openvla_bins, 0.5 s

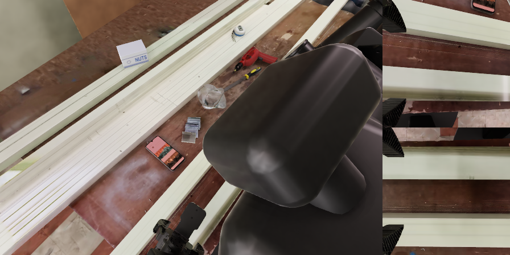R 261 1 930, -14 54 83, -77 -58 25, 99. L -28 330 726, 13 20 97, 83 51 -22, 98. Camera 882, 0 -54 -84

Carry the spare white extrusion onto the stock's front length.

175 127 137 119 139 119 237 151 139 129 109 142 136 238
